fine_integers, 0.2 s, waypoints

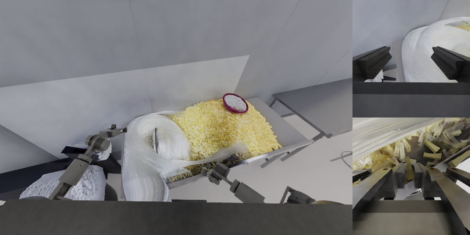R 454 -224 64, 47 -10 -88, -25 -97 -3, 13. L 697 467 257, 74 -1 -68, 0 -100 1, 74. Base. Camera 109 3 1048, 67 1 -74, 1 -100 0
45443,-22441,6396,29806,-3859,7730,1328,69728,46732,25743,28669,141,12609,7420,0,0,0

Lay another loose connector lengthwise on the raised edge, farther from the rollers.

44914,-22326,6581,29180,-5830,7588,0,69723,46736,25741,28682,151,12594,7420,1,2,-2
